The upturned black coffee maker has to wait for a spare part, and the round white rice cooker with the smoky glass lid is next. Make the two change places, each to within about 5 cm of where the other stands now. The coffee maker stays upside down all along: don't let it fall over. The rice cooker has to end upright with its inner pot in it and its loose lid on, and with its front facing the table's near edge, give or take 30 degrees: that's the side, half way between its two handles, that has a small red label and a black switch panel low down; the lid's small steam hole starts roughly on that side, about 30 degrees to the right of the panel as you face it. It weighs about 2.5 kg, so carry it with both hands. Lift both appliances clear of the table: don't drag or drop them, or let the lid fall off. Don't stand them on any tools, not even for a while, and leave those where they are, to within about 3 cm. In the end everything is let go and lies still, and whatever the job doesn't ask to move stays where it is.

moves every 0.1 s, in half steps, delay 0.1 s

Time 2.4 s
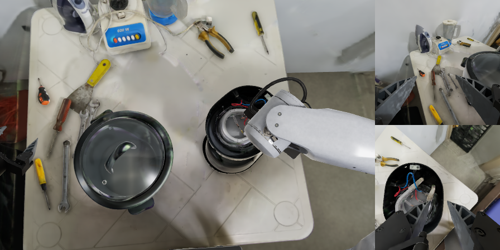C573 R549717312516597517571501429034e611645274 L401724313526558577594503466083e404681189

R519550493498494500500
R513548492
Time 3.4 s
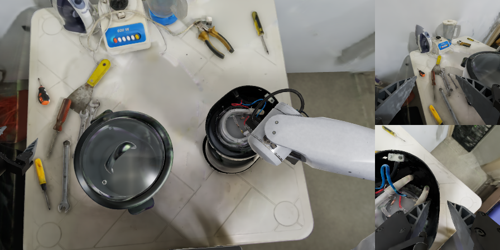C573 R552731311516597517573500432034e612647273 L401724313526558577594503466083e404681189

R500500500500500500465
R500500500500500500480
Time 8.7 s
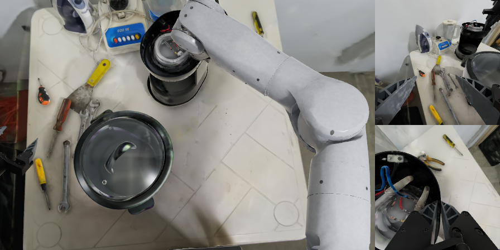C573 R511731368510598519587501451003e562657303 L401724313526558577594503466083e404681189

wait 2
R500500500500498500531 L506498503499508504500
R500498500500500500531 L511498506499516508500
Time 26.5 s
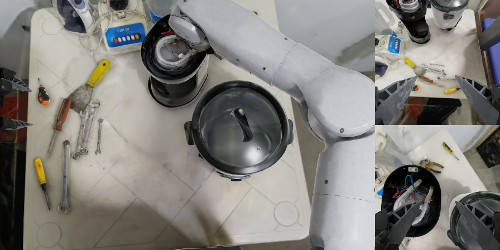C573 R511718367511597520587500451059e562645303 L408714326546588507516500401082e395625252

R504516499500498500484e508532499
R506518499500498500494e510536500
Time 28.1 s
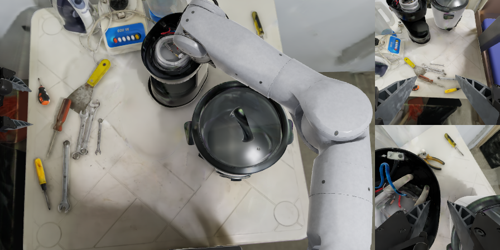C573 R512732367510598520589500455034e563657302 L408714326546588507516500401082e395625252

R502500502502500500465
R502500500502500500465
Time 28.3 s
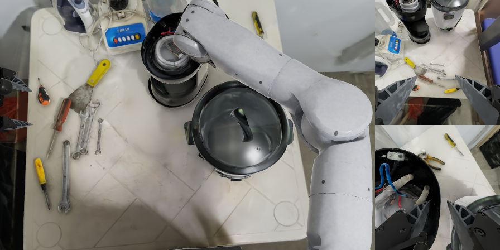C573 R512732367510597520589500455027e563657302 L408714326546588507516500401082e395625252

R502500500500500500480
hold
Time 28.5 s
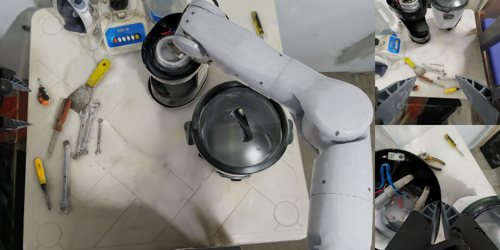C573 R512732367510597520589500455003e564657302 L408714326546588507516500401082e395625252

hold
hold
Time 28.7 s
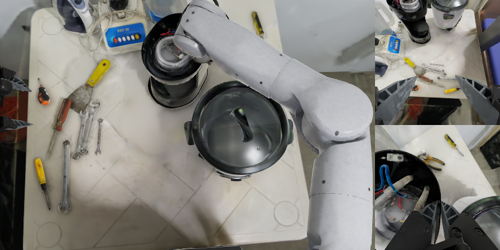C573 R512732367510597520589500455003e564657302 L408714326546588507516500401082e395625252

R500492500
R500484500
R500466500
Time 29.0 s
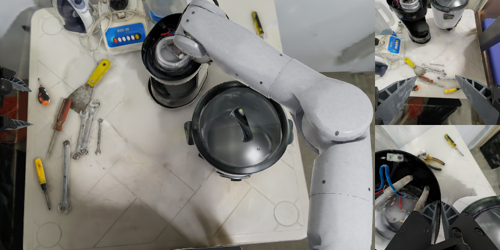C573 R512732367510598520589500455003e564657302 L408714326546588507516500401082e395625252

R497450504
R495448509
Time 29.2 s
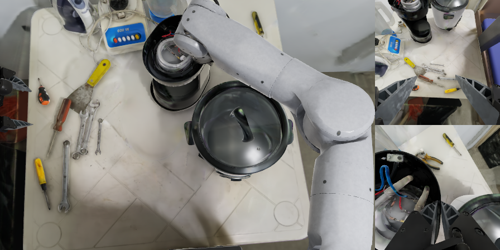C573 R513730366511598518589498455003e564656302 L408714326546588507516500401082e395625252

R494454511
R496470510
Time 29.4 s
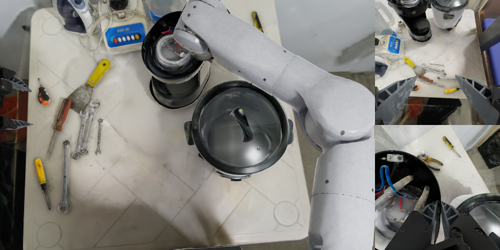C573 R513727366511598519589499455003e565654302 L408714326546588507516500401082e395625252

R495480507
R495486507
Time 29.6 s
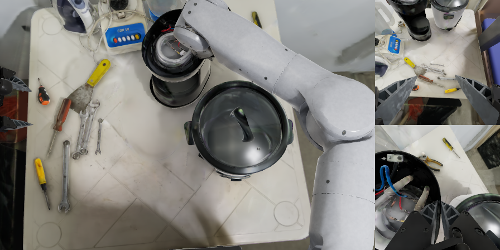C573 R513725366511598519589499455003e565654302 L408714326546588507516500401082e395625252

R495486507
R495486507
R495486507
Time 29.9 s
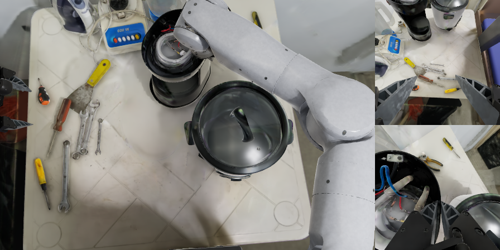C573 R513725366511598519589499455003e565654302 L408714326546588507516500401082e395625252

R495490505
R497494504
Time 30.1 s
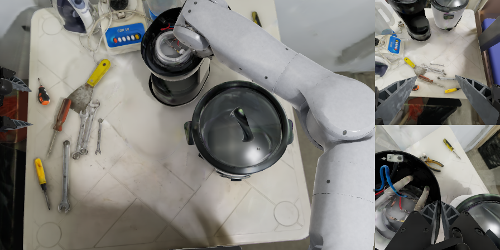C573 R512724367510598520589500455003e565653302 L408714326546588507516500401082e395625252

hold
hold
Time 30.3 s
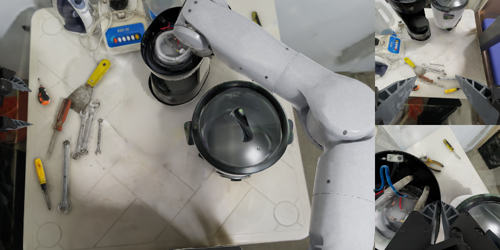C573 R512724367510597520589500455003e565653302 L408714326546588507516500401082e395625252

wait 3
R491500491500498500497
R483498481500494500497
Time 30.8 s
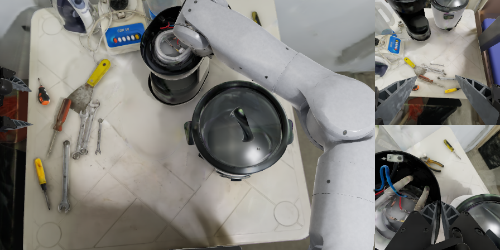C573 R512723367510597520589500455003e565653302 L408714326546588507516500401082e395625252

R467496464500488500497
R460496455500486500497
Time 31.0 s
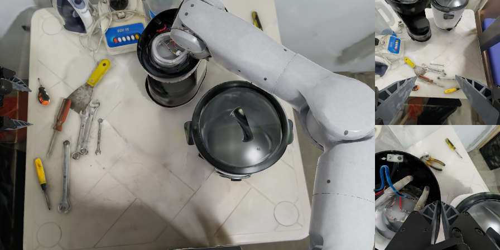C573 R509723364509597520590500457003e565653302 L408714326546588507516500401082e395625252

R449496439498480500497
R442494430498476500497
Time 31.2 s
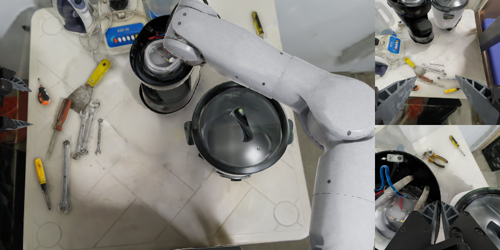C573 R505723360508597521593500463003e565653302 L408714326546588507516500401082e395625252

R442494420500474500497
R445494414500474500497
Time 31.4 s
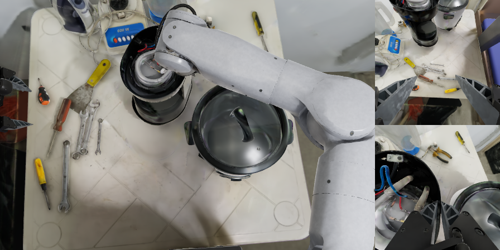C573 R499722352506598521596500471003e565652303 L408714326546588507516500401082e395625252

R457498410498474500497
R466500410498474500497
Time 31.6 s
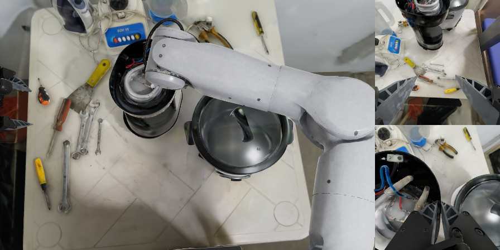C573 R495722346505598522597500477003e565652303 L408714326546588507516500401082e395625252

R470502406498474500497
R474504405500476498497e498478500
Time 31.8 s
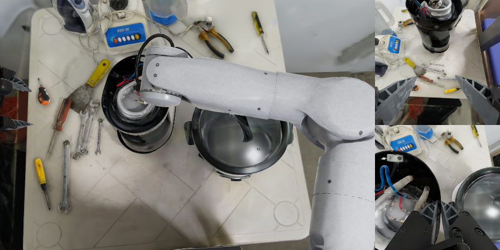C573 R490721335502598521599501489003e565652302 L408714326546588507516500401082e395625252

R476506405500476498497e494476501
R476504405500474498497
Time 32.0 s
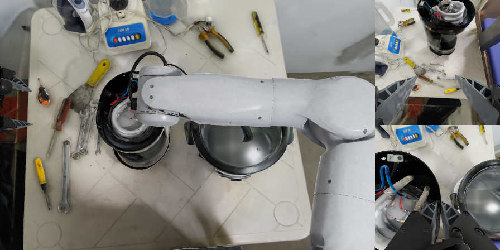C573 R487722325500598522600500497003e565650303 L408714326546588507516500401082e395625252

R477512413498476500497
R481520424498480500497
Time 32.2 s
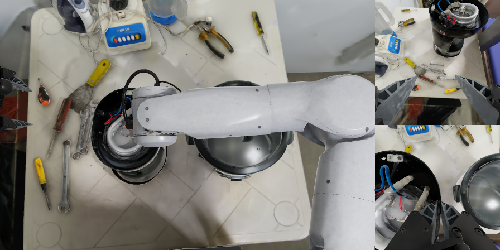C573 R484722316499598522600500505003e564649303 L408714326546588507516500401082e395625252

R486530445498486500497e484496501
R490536458498490500497e484496501
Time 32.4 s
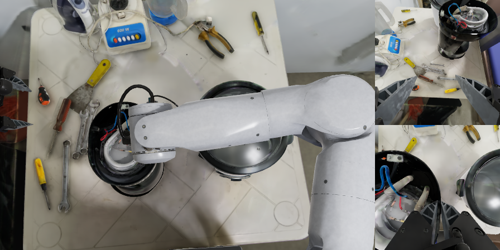C573 R482724310497598521599501512003e562649303 L408714326546588507516500401082e395625252

R499532480
R502530490
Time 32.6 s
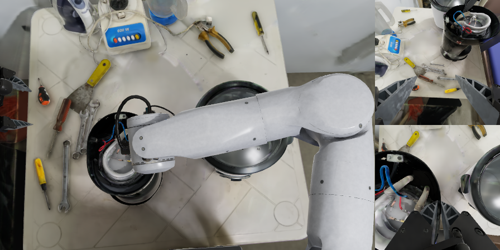C573 R481727307496598521599501514003e561649303 L408714326546588507516500401082e395625252

R503526492
R503522494
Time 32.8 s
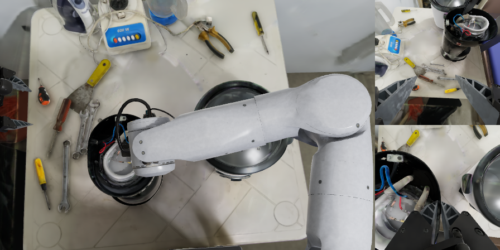C573 R481729306496598521599501515003e560649303 L408714326546588507516500401082e395625252

R503516496
R503512496
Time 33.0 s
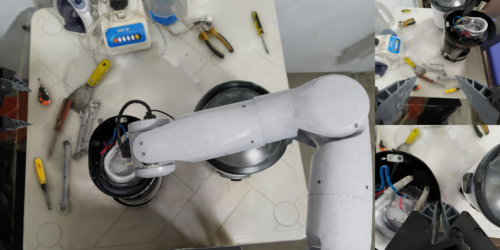C573 R482730306496598521599501515003e560650303 L408714326546588507516500401082e395625252

R503508494
R501506496
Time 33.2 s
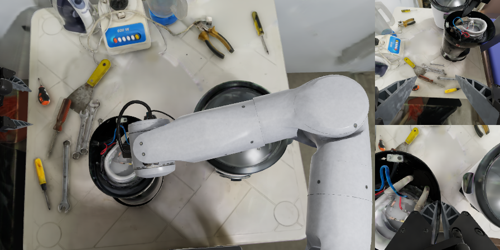C573 R482731306496598521599501515003e560650303 L408714326546588507516500401082e395625252

R501506496
R503506496
R503506496
